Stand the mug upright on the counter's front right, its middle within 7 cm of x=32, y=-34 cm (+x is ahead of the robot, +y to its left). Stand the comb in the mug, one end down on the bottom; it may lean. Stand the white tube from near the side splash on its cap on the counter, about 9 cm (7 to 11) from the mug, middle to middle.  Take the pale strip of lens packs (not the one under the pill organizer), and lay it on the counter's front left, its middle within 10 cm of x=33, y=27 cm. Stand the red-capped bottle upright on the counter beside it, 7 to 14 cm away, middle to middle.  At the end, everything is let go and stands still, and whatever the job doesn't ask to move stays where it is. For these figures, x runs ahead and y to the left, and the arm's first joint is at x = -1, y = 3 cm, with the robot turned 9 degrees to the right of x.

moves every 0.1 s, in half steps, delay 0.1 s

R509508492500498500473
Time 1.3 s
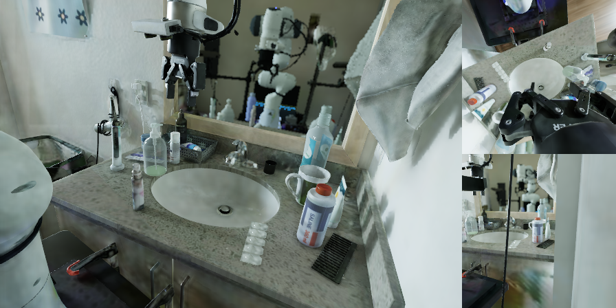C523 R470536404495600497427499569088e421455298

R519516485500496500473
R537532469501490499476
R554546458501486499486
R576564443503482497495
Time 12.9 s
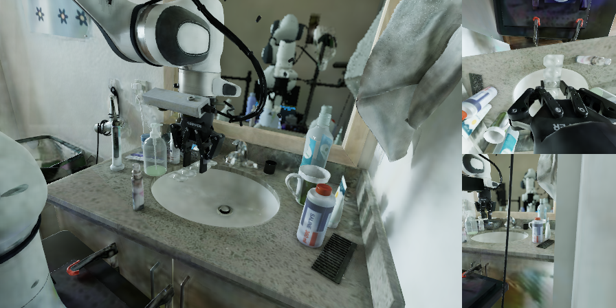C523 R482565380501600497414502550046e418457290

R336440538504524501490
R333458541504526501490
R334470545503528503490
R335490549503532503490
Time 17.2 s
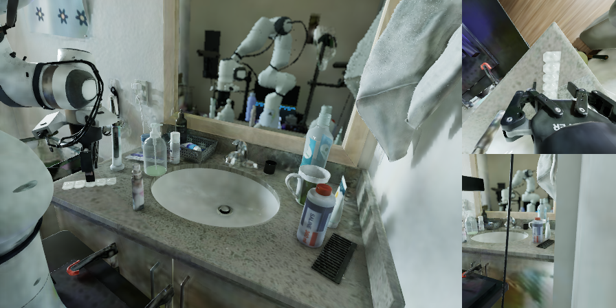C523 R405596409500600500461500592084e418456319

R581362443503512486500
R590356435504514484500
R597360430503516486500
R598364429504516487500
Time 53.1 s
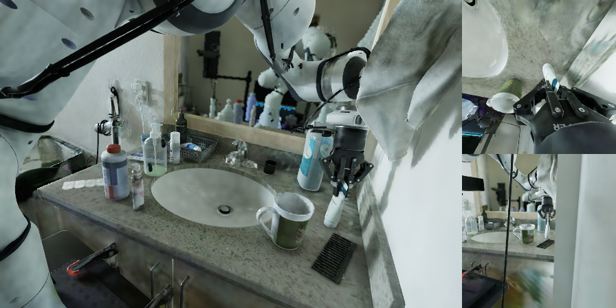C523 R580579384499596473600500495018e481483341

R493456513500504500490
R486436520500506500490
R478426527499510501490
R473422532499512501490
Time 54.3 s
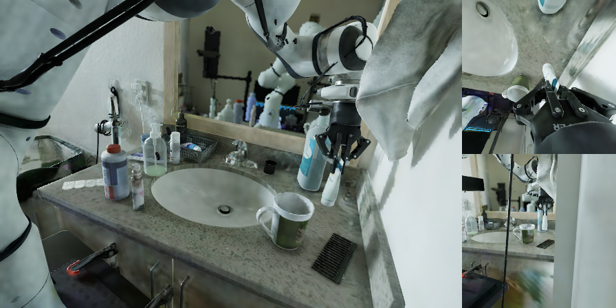C523 R575565388499596473600499491018e477479341

R501494513
R506496511
R507498507
R507500504
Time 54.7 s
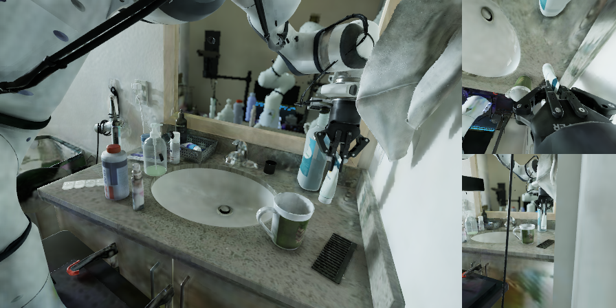C523 R574564390496596474599501489018e478480341

R506502500
hold
hold
hold
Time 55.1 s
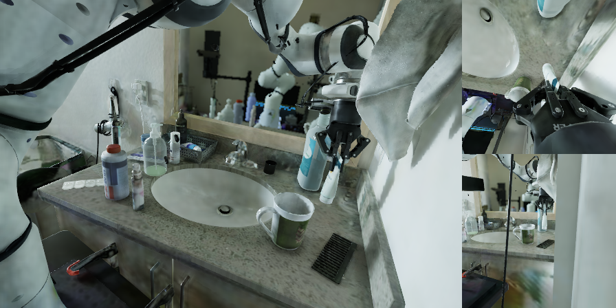C523 R575564390497596474599500489018e478481342

R497498497
R496498499
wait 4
R484498498
R470496498
R443500494500502500490
R418504488500504500490
R400520475501506499490
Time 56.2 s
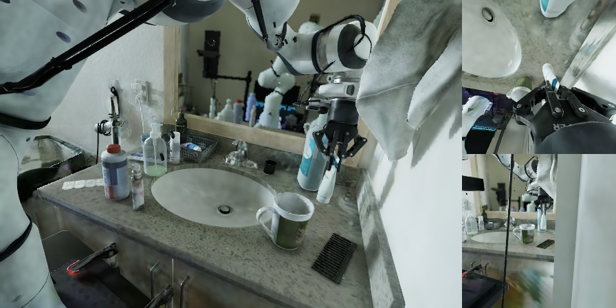C523 R572564391496596473599501488018e476479342

R390534462501506496490
R403546452501504496490
R414552447
R441548454
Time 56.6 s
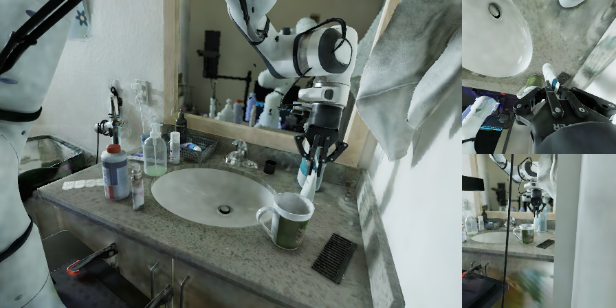C523 R559569387494596472599502485018e469472338

R461542466503502494490
R479526479503500494490
R489514489503500494490
R494506494503498494490
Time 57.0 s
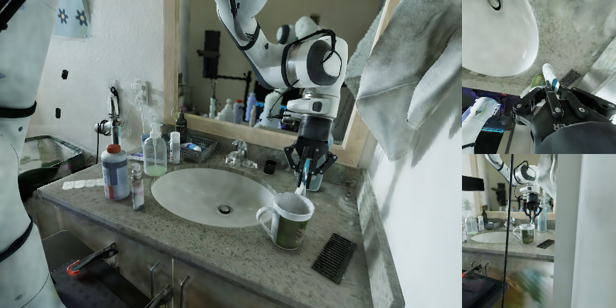C523 R553574383493596473599502484018e466468335

R497502497503498494490
R499500499503498494490
R499500499503498494490
hold
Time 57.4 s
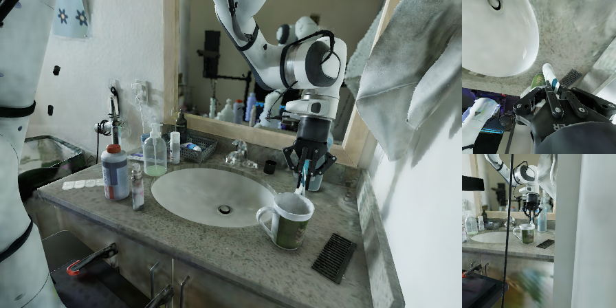C523 R553575382494596473599502484018e465468335

hold
hold
hold
R504500499
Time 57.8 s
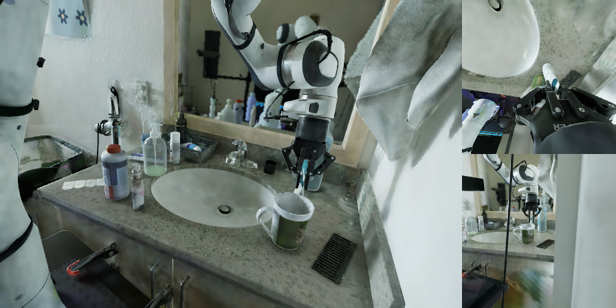C523 R552575382495597474599501485018e464467334

R506502500
R504502501
hold
hold
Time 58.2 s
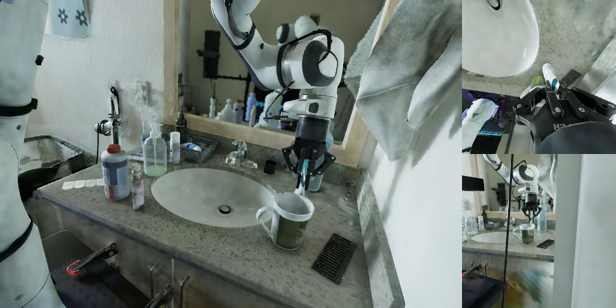C523 R553575382496596474599500485018e464467334

hold
R504512504
R507522507
R510530510
R510536510
R508528509
R507518507
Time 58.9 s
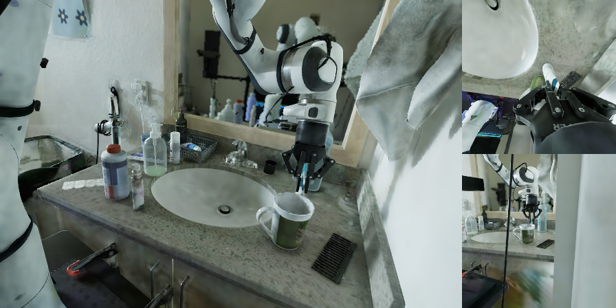C523 R553578382496596474599500485018e465468334

R507508504
R507504504
R506504506500500500532
R506504506500500500532
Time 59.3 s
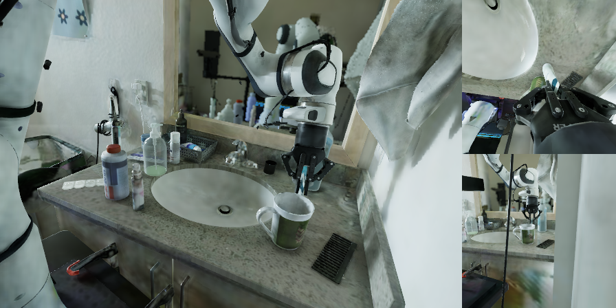C523 R553579383496596474599500485018e465468335

R506504506500502500532
R504502504500502500523
R503500503500500500515
R501498501500500500506
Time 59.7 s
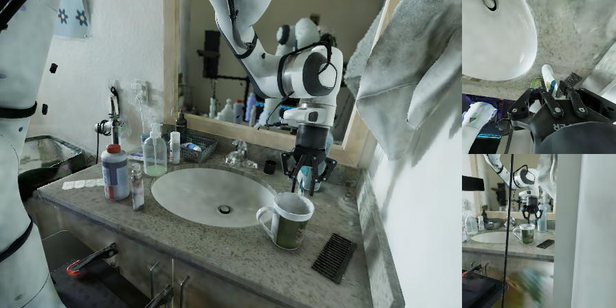C523 R554580383496596474599500484047e466469335

hold
R499498499
R497498497
R496498499
R497498497
R497498497
R497498497
R497498497
R497498497
R497482503
R497466506
R496434513
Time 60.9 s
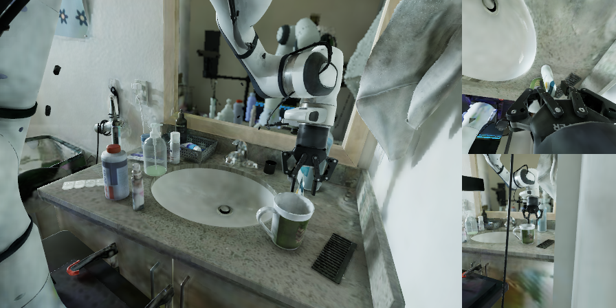C523 R555579384496597474599499484050e466469336

R493406518503500500500
R469400500517502492525
R442404478531504486525
R414422447544508479521
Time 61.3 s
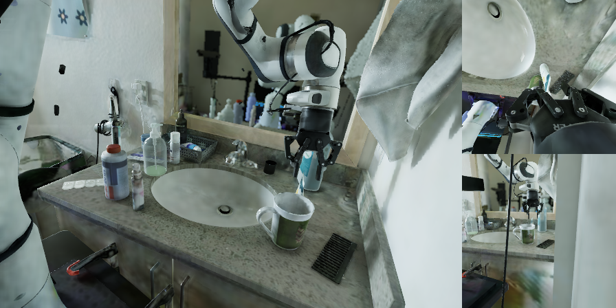C523 R555568386499597477599497484058e462466333

R396438420553510477513
R384462384558512474500
R377480363560512472500
R387514345554514475500
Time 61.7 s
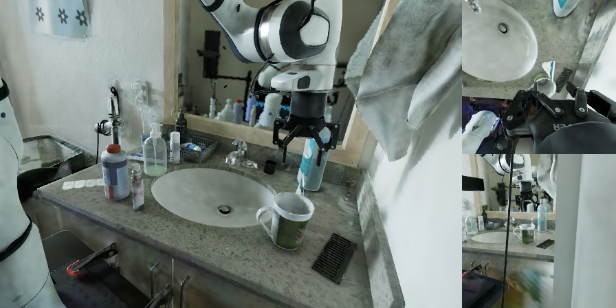C523 R546558377510599500597490477075e443457317

R399540336548516481500
R425572341535516488500
R451592350527514493500
R484606370523514497500
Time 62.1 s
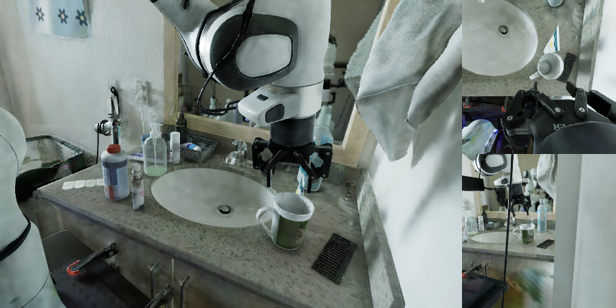C523 R535564353519596518593488467075e423455300

R511614386521516499500
R536604417523518497500
R554594444524520496500
R561574474521518493500
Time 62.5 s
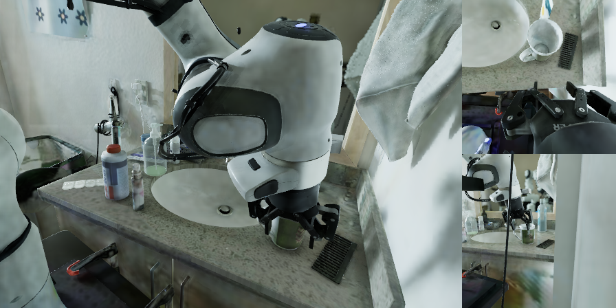C523 R536578336521593529590493457075e426455297

R565558489517516492500
R569542499514514492500
R571532504513514490500
R572524505514514489500
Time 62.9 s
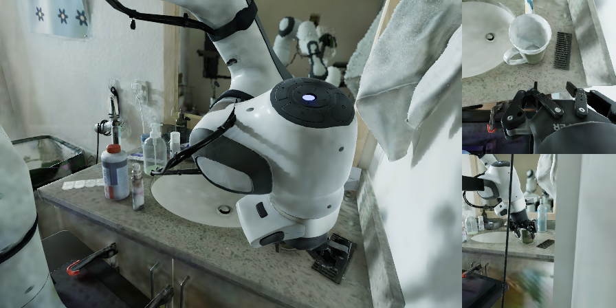C523 R543587336526588539586497449075e439455301

R572522508514514489500
R575520516517514489500
R582518524519514487500
R578516525519514487500
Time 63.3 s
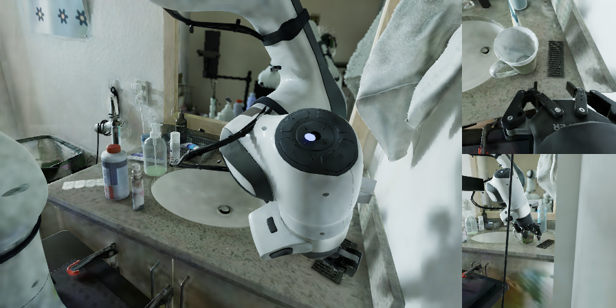C523 R551589339534583545582499442075e447457311

R572516522516512487500
R559514515513510490500
R551510509509510492500
R537508498506508494500
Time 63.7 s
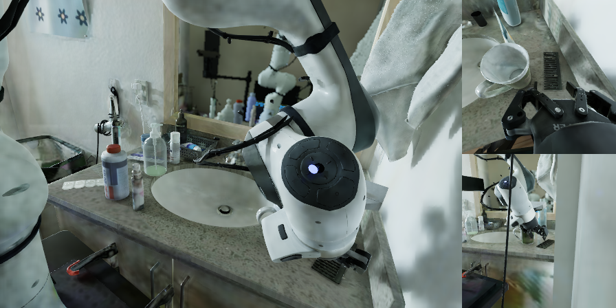C523 R559590345540576551579501438075e454459320

R526504492503506494500
R517502489
R513502487
R510500487
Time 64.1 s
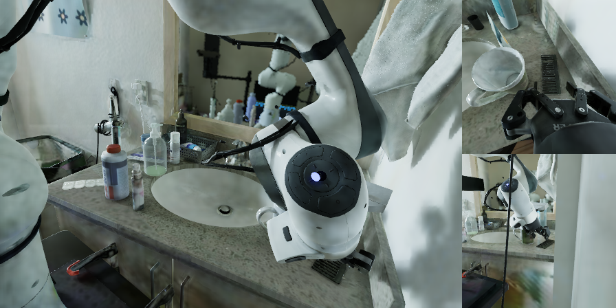C523 R562591346542575551578500437075e456460324

R509500486
R506502489
R504502493
hold
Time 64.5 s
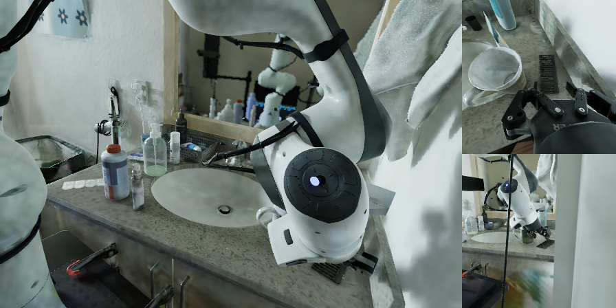C523 R563591345543574551577500436075e456461324

hold
hold
hold
hold
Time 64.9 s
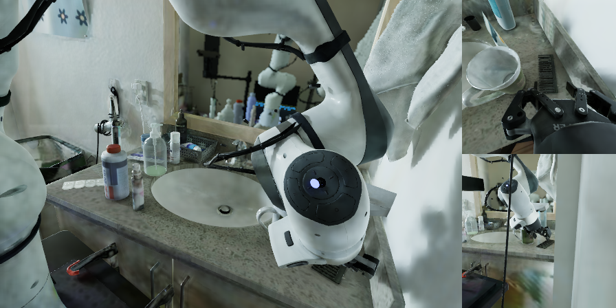C523 R563591344543574551577500436075e457461324

hold
R501512507499498501500
R504524510
R508540514499496501500
R511554517499494501500
R511554511
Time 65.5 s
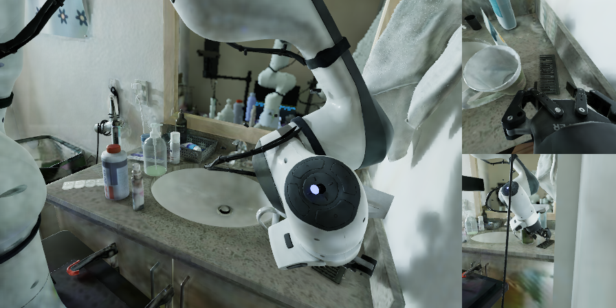C523 R564594346543574553577500437075e458462327

R511548506
R508536500
R507522499
R506514497
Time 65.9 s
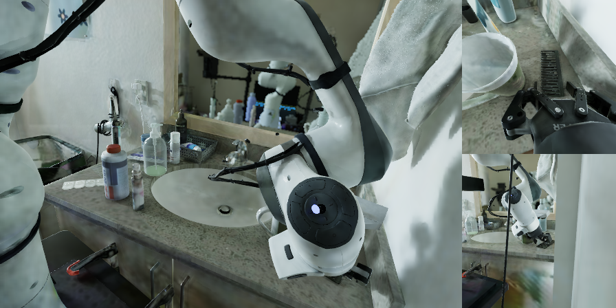C523 R564600347541574553579500438075e463466333

R504508499
R501506499
R501506499
R500506500
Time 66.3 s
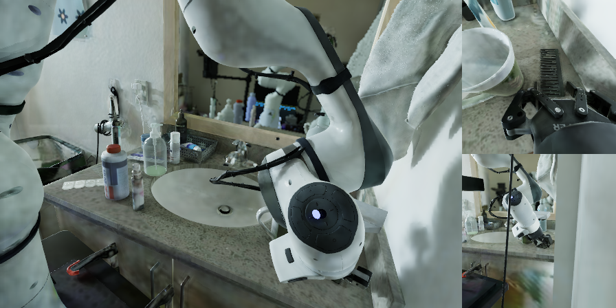C523 R565602347541575552579500438075e464467334

R500508500
R500506500
R501504499
hold
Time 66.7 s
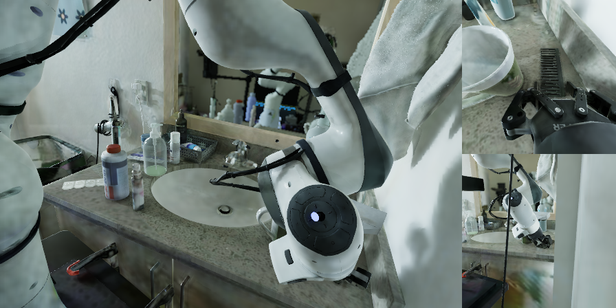C523 R565602347541574552579500438075e464467334

hold
hold
hold
R496502499
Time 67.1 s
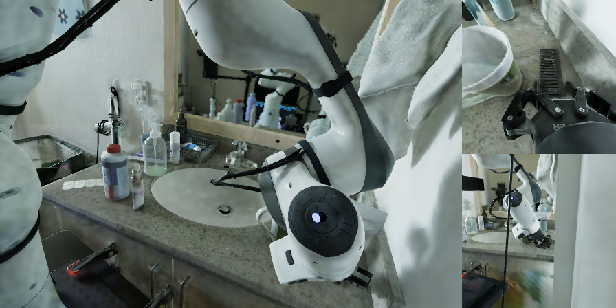C523 R565602347542574553579500438075e464467334

R496502499
R496502499
R496502499
R496502499
R496502499
R496502499
R494498497
R492494494
R492492494
R492492494
R492494494500500500460
R492494494500500500460
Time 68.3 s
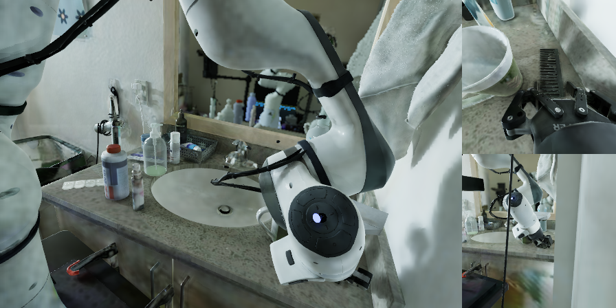C523 R566602347542574553579500438074e465467334

R490496496499500501460
R489494497499500501460
R487494498499498501460
R487494498499498501460
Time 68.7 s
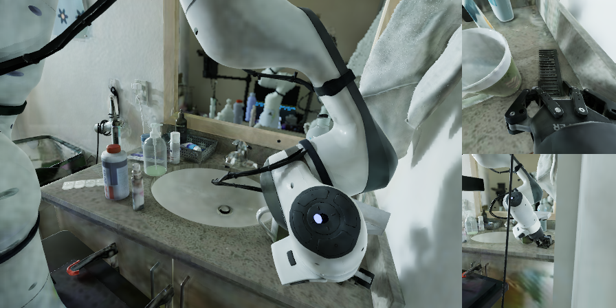C523 R566602347542574553578500438059e464467334

R487494498499498501460
R487494498
R482482496
R477468491
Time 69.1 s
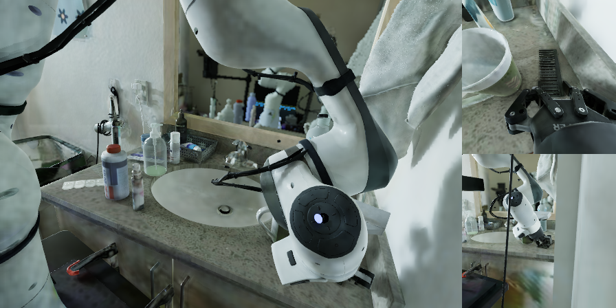C523 R566602347542574553579499438059e464467333

R475452480493496504490
R478434471487494504490
R483430469487492504490
R486432472489492503490
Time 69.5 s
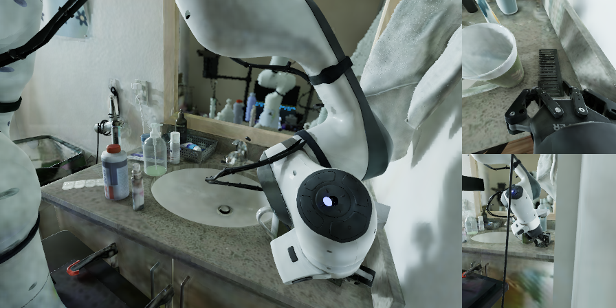C523 R563598343537579549582497442059e461464329

R488446479491494503490
R487460484493496501490
R490472493
R493482499
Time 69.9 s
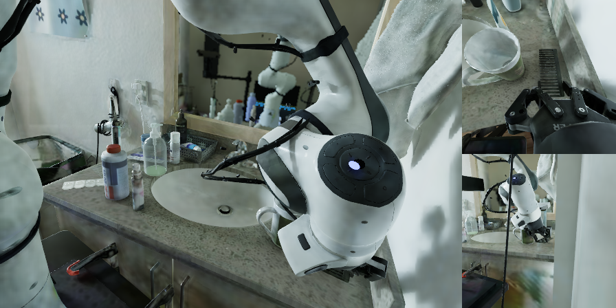C523 R562592339534582546585495447059e456460322

R496486501
R499490501
R500488503
R501488501
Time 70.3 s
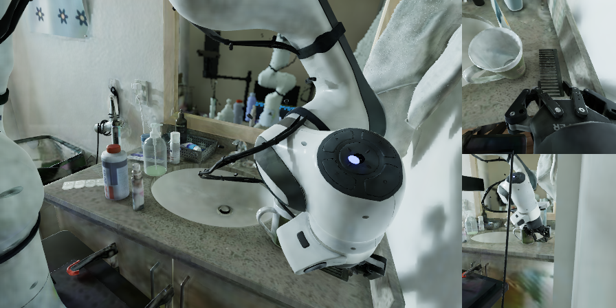C523 R561591339534582546585494448059e455460321

R500488503
R500492503
R500496500
hold
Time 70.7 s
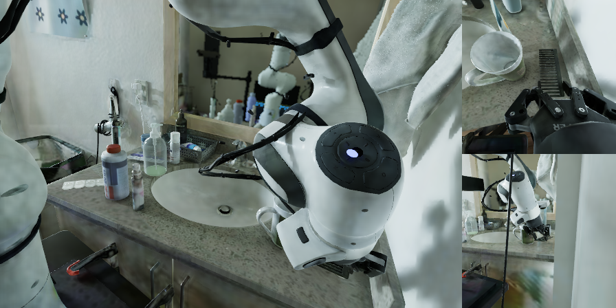C523 R561590339534582546584495446059e454459320

hold
hold
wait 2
R497496494497498500490
R496490487493496501490
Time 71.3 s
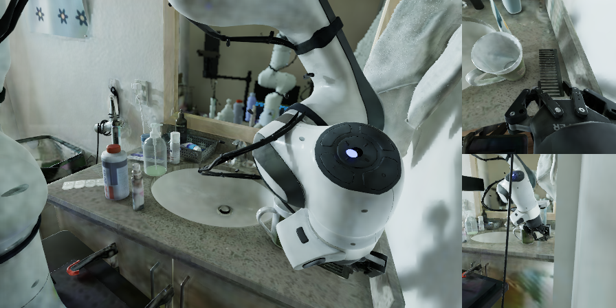C523 R561590339534582546584495446059e454459320

R493482482491494503490
R490476479490494501490
R486468474487492501490
R482464470486490503490
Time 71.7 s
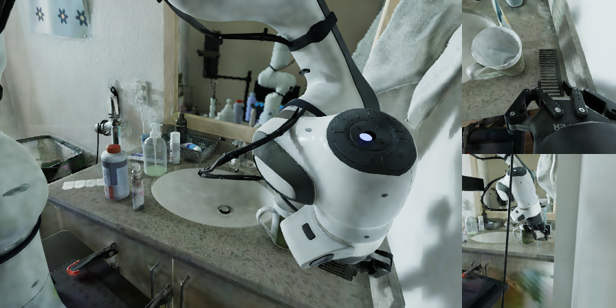C523 R560588336532585542586493450059e452458317

R479460470486490503490
R478460471487490501490
R478458471486488500490
R476456467484488501490
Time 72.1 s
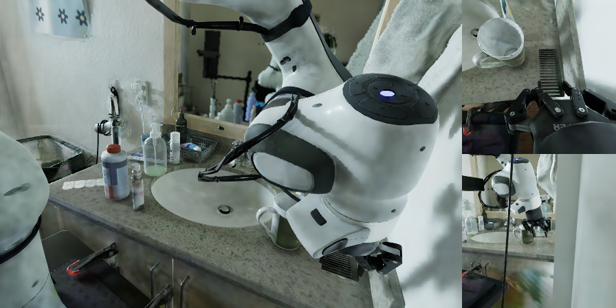C523 R558583331528590534589489456059e447456308

R474454464483488503490
R474450464480488503490
R465444464477484505490
R459438461472480508490
